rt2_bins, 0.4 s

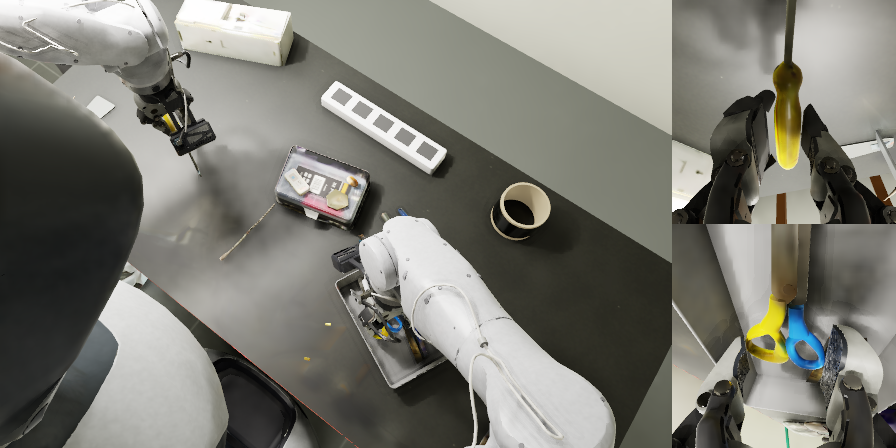R 337 -176 25, -20 -11 -97, 89 -43 -13, 56. L 384 337 121, 0 0 -100, -93 37 0, 18. Camera 154 -204 961, 28 21 -94, 60 -80 0

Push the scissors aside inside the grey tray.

0 128 128 128 127 129 127 106 128 128 128 128 128 128 255
